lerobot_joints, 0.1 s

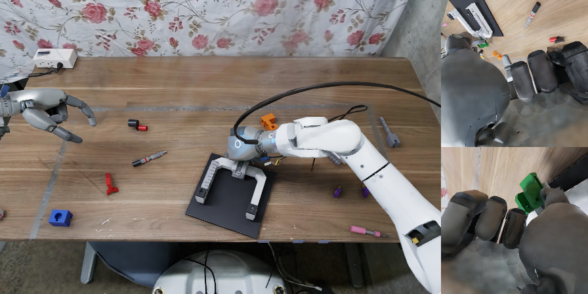R joints -31 -42 -33 -105 -82 54 23, 520 -71 75, 49 -15 -86, -37 -93 -5, 23, tips -50 -137 238, -49 -170 238, -18 -133 139, 0 -134 138, 15 -145 126. L joints 45 69 5 -84 -24 -19 -59, 477 321 254, -37 -58 -73, 92 -14 -35, 56, tips -68 131 222, -70 199 222, -27 150 121, -12 153 121, 8 162 108. Camera 32 1 866, 55 -1 -84, -1 -100 0
{"right_j1.pos": -30.5, "right_j2.pos": -41.9, "right_j3.pos": -32.8, "right_j4.pos": -105.4, "right_j5.pos": -81.7, "right_j6.pos": 53.7, "right_j7.pos": 22.8, "right_grip.pos": 24, "right_thumb_x.pos": -49.8, "right_thumb_y.pos": -137.3, "right_thumb_z.pos": 237.9, "right_index_x.pos": -49.1, "right_index_y.pos": -170.3, "right_index_z.pos": 238.0, "right_middle_x.pos": -18.1, "right_middle_y.pos": -133.4, "right_middle_z.pos": 139.5, "right_ring_x.pos": 0.3, "right_ring_y.pos": -133.8, "right_ring_z.pos": 137.7, "right_little_x.pos": 15.0, "right_little_y.pos": -144.6, "right_little_z.pos": 125.8, "left_j1.pos": 44.7, "left_j2.pos": 69.3, "left_j3.pos": 5.4, "left_j4.pos": -83.6, "left_j5.pos": -23.6, "left_j6.pos": -19.1, "left_j7.pos": -58.7, "left_grip.pos": 60, "left_thumb_x.pos": -68.1, "left_thumb_y.pos": 131.2, "left_thumb_z.pos": 221.6, "left_index_x.pos": -69.9, "left_index_y.pos": 199.4, "left_index_z.pos": 221.8, "left_middle_x.pos": -27.4, "left_middle_y.pos": 149.7, "left_middle_z.pos": 120.9, "left_ring_x.pos": -11.7, "left_ring_y.pos": 152.8, "left_ring_z.pos": 120.9, "left_little_x.pos": 7.7, "left_little_y.pos": 162.3, "left_little_z.pos": 108.2}

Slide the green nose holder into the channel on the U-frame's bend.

{"right_j1.pos": -30.7, "right_j2.pos": -41.9, "right_j3.pos": -32.8, "right_j4.pos": -105.6, "right_j5.pos": -81.6, "right_j6.pos": 53.6, "right_j7.pos": 23.1, "right_grip.pos": 0, "right_thumb_x.pos": -49.8, "right_thumb_y.pos": -137.2, "right_thumb_z.pos": 237.9, "right_index_x.pos": -49.0, "right_index_y.pos": -170.2, "right_index_z.pos": 238.0, "right_middle_x.pos": -18.1, "right_middle_y.pos": -133.5, "right_middle_z.pos": 139.5, "right_ring_x.pos": 0.3, "right_ring_y.pos": -133.8, "right_ring_z.pos": 137.7, "right_little_x.pos": 14.9, "right_little_y.pos": -144.7, "right_little_z.pos": 125.8, "left_j1.pos": 44.7, "left_j2.pos": 69.3, "left_j3.pos": 5.4, "left_j4.pos": -83.6, "left_j5.pos": -23.6, "left_j6.pos": -19.1, "left_j7.pos": -58.7, "left_grip.pos": 62, "left_thumb_x.pos": -68.0, "left_thumb_y.pos": 131.6, "left_thumb_z.pos": 221.6, "left_index_x.pos": -69.8, "left_index_y.pos": 199.3, "left_index_z.pos": 221.8, "left_middle_x.pos": -27.4, "left_middle_y.pos": 149.8, "left_middle_z.pos": 120.8, "left_ring_x.pos": -11.7, "left_ring_y.pos": 152.7, "left_ring_z.pos": 120.9, "left_little_x.pos": 7.7, "left_little_y.pos": 162.3, "left_little_z.pos": 108.2}
